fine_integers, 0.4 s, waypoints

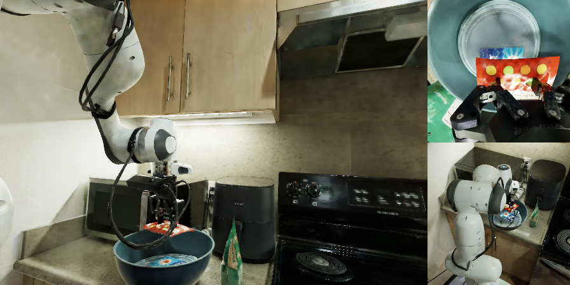R 564 90 163, 12 -3 -99, 24 97 0, 57. Camera -25 -293 387, 93 37 8, 37 -93 4
56354,9041,16285,3668,29951,-294,5672

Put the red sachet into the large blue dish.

56943,7451,10255,3540,29798,-234,1667
